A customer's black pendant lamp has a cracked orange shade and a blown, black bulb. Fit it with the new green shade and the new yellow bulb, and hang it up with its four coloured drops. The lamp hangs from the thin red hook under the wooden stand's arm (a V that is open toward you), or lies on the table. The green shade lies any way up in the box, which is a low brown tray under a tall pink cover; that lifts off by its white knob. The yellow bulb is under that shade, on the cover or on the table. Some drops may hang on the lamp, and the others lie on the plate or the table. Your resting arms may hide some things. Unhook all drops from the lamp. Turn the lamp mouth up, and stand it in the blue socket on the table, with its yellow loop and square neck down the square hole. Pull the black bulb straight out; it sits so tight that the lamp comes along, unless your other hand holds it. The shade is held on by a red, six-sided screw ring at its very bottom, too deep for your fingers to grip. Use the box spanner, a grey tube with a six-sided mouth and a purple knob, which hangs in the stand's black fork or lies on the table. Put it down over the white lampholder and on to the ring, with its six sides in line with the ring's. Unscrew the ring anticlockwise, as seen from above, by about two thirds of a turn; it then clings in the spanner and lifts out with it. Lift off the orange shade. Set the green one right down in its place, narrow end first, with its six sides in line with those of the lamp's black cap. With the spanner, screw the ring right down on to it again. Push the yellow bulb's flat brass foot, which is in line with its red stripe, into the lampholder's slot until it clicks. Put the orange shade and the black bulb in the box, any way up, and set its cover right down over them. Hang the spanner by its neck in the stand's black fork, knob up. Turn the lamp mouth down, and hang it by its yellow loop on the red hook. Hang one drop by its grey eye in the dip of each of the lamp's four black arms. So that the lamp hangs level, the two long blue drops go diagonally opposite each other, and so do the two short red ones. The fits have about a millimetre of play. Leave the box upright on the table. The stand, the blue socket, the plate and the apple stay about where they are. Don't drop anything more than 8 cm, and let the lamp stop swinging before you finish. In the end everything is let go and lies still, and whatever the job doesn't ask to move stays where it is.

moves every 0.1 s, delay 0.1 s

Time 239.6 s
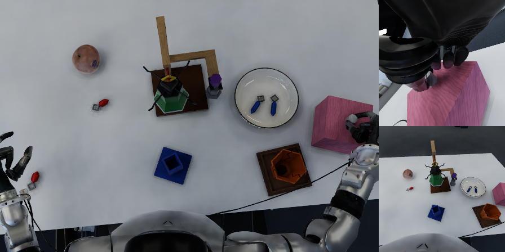C575 R606709310460571558415495447021e573681240 L409691291561501580425468558041e428693212

R466432491512492505490
R458432492514490503490
R452440487512485498490
R450443482512480495490
R448457473508477492490
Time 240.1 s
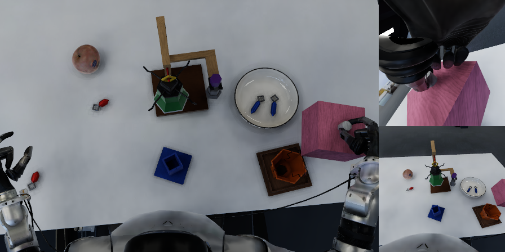C575 R591692300446564554424491436021e574675225 L409691291561501580425468558041e428693212

R447466466506477489490
R453481466504481488490
R460491469504485489490
R475500482504490491490
R486505492503493492490
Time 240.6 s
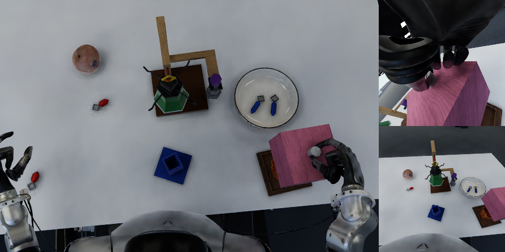C575 R571687284438568539444497417021e569679210 L409691291561501580425468558041e428693212

R495502499503496494490
R499499501503499496490
R502495503503500497490
R502495503503500497490
R503495503503500497490
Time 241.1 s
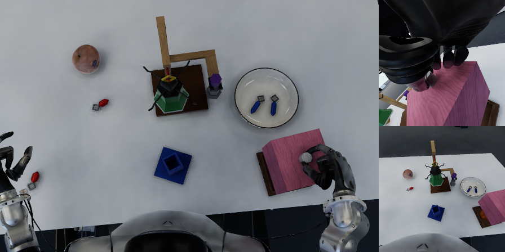C575 R568690282438570537448499414021e567680207 L409691291561501580425468558041e428693212

R503494503503500497490
R503495502
R502496501
R501497501
hold
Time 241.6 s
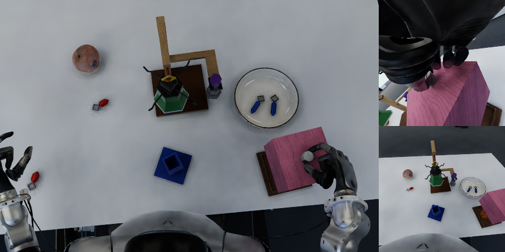C575 R569689283440570538448502414021e567680207 L409691291561501580425468558041e428693212

hold
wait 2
R500509499499501500490
R501518498498503500490
R500528499
R498533500
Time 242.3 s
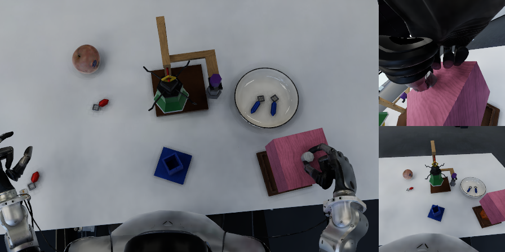C575 R569692283441571539446502416021e566681207 L409691291561501580425468558041e428693212

R498535500
R498535500
R498531500
R497527500
R497516500
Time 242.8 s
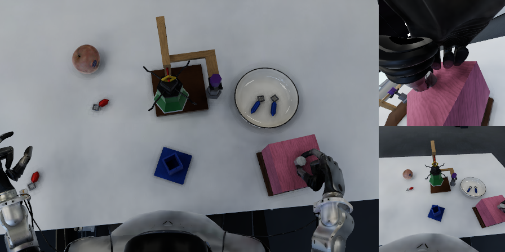C575 R570706283442572539445501416021e564684205 L409691291561501580425468558041e428693212

R497507500
R497502500
R497501501
R497501501
R497500500
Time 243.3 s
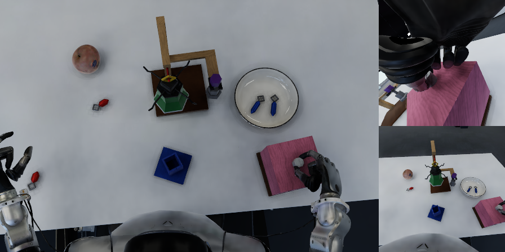C575 R570709283442572539446501416021e563685206 L409691291561501580425468558041e428693212

hold
hold
hold
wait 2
R500501500501499500490
R500502500
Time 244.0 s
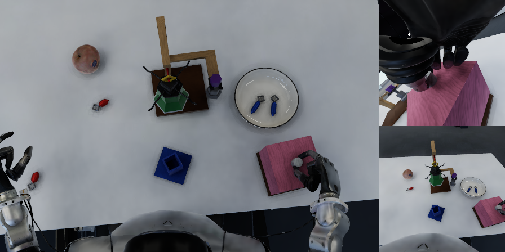C575 R569709283442571539446501416021e563686206 L409691291561501580425468558041e428693212

R500504500
R500505500
R501506500
R501508500
R501509500
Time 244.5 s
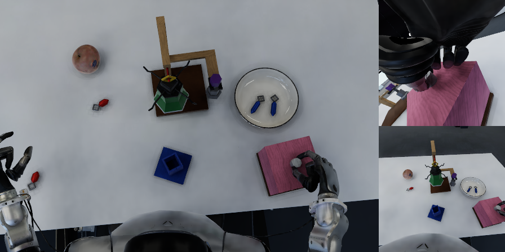C575 R569710283441571538447502415021e563686206 L409691291561501580425468558041e428693212

R500509500
R501506500
R500503500
R501503500
R501503500
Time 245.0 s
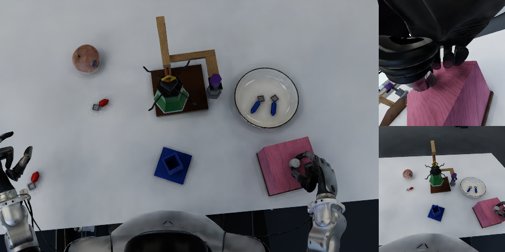C575 R569712283441571539447502415021e562687206 L409691291561501580425468558041e428693212

R501503500
R501503500
R501502499
R501502499
R501502499
R501502500
R501502500
R501502499
R501502499
R501502499
R501502499500501500520
R501502499500501500520
R501501499500500500511
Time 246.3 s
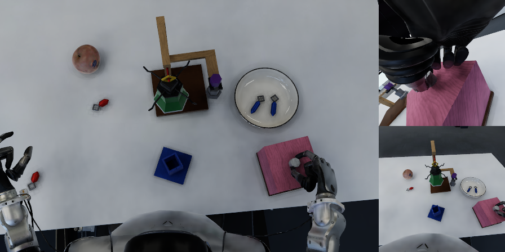C575 R569713283441571539447503415027e562687206 L409691291561501580425468558041e428693212

hold
hold
hold
hold
hold
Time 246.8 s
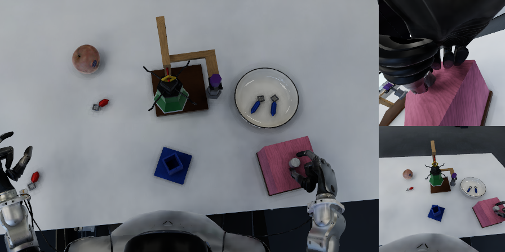C575 R569713283442571540447503415032e562688206 L409691291561501580425468558041e428693212

hold
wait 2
R506493496 L495511496494497500500
R511487492 L491523492487494501500
R514481491501498498500 L485542484472486502496
R514477492502496496500 L483553480461481503500
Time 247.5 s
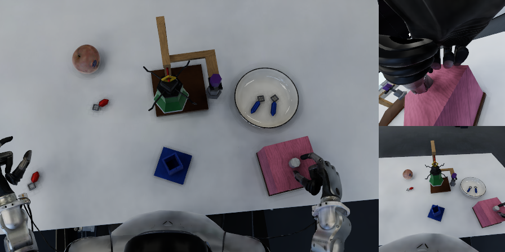C575 R572711281442572538447502415033e563686205 L406697288556510583421475556041e428691210

R508473501504491491500 L483562476455477505494
R502470509505488487500 L484565475454476507495
R491472525508479478500 L486561474461479507500
R484476536510473471500 L487556474468482507500
R478491546511466464496 L490542479479488505500
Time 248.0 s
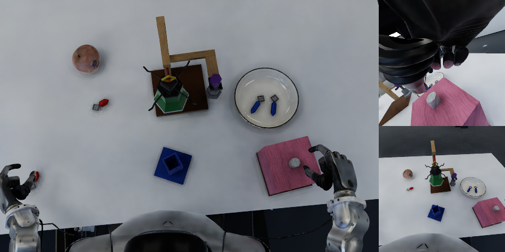C575 R572699285450580533467518407033e567681210 L400722278528563573407499536034e426684206

R476505549511464461500 L492532483485492504500
R477522547508464459500 L493518488492496503500
R479533541506465459500 L496510493495498502500
R481545536502468459500 L498503497
R482553532500470460500 L498502497
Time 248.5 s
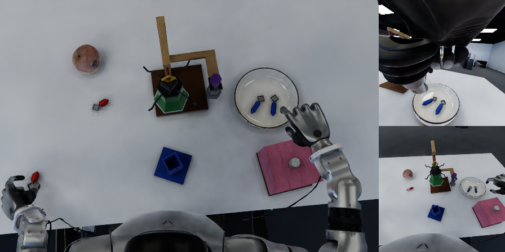C575 R561700308488593534538536415033e574676233 L398732274520574564404501528034e426686208

R483562528497473462500 L498501498
R484564526497475464500 L498501499
R489555522498481471500 L498501499
R491547519499485477500 L499501499
R494533515500490485500
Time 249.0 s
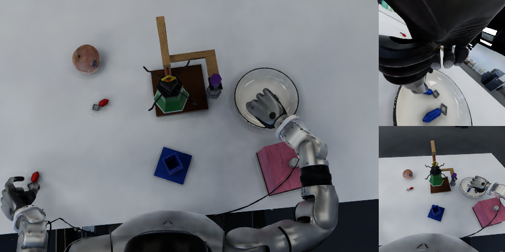C575 R551723321520591537578508438033e569684253 L398732273519575563404501528034e426686208

R495523514501493489500
R499509510502497494500
R499500508502498497500
R499494506
R497494506
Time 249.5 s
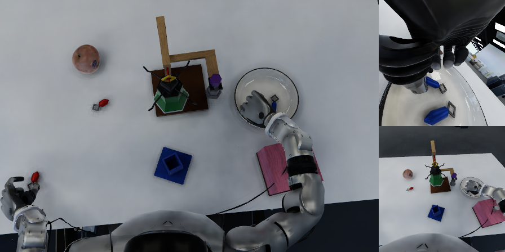C575 R550733324529588537582497443033e564687258 L398732273519575563404501528034e426686208

R496493506503498500500
R496493506503498500500
R497495504
R498496503
R499498502
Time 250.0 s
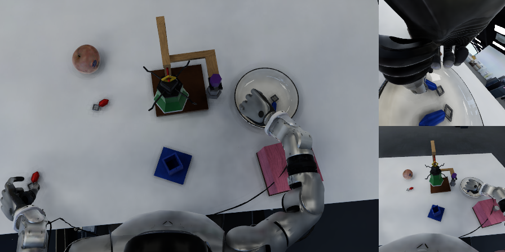C575 R550732325528588539583498444032e564687259 L398732273519575563404501528034e426686208

hold
hold
hold
L501506505
L502512511500501500500
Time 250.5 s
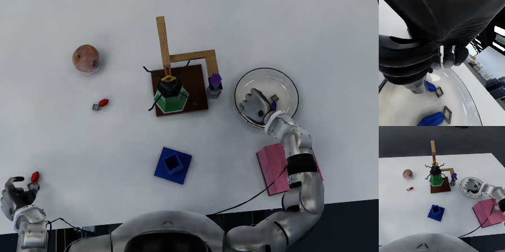C575 R550731325528587540583498445032e564687259 L398733273519575563404501528034e426687209

L502515511
L502515507
L502510503
L501505501
L500502500499500500477
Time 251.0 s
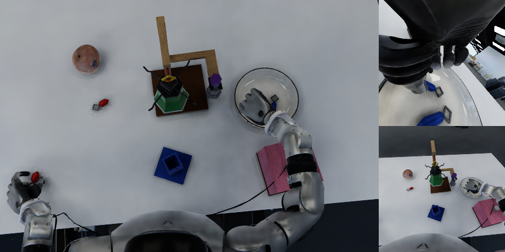C575 R550731325528587540583498445032e564687259 L399737277519576563404501528034e426690213

L500501500499500500477
L500501499499500500494
hold
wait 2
L500491500500500500504
L501483500
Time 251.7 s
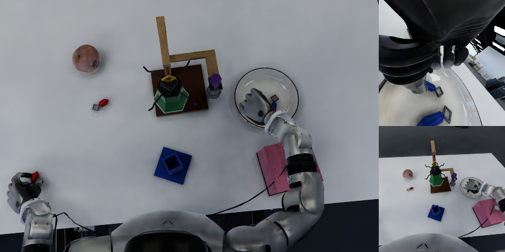C575 R550731325528587540583498445032e564687259 L399737277519576562404500528015e426690213

L500473501
L499469503
L504468505503504500500
L510467507504507500500
L530479514508509504500
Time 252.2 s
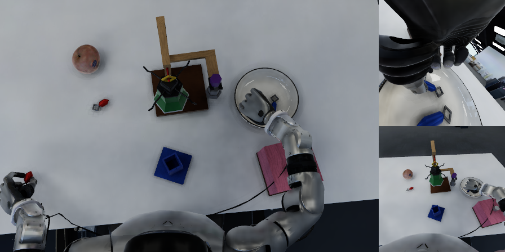C575 R550731325528587540583498445032e564687259 L399727276520577561405500530015e424686211

L547490520511510507500
L564504523509512507500
L571510522505515505500
L574511519499517501500
L573509516494519499500
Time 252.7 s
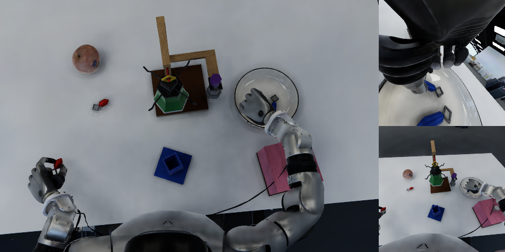C575 R550731325528587540583498445032e564687259 L421726286526572564412490546015e427692214

L572504514492519498500
L571502512491519497500
L562502509493516497500
L553504507494513498500
L535510503497509499500
